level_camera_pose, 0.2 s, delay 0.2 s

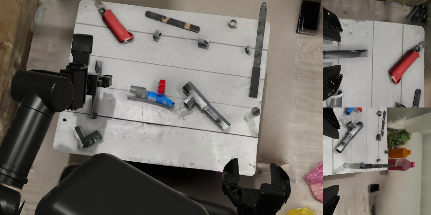R 230 1111 56, 10 59 80, 99 2 -14, 82. L -198 1242 295, 4 94 33, 99 0 -12, 45. Camera 1330, 0 99 16, 100 0 0
R557778264510559580599502486082 L450810324504594533599500488045

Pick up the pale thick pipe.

L451814327503596529600500491044
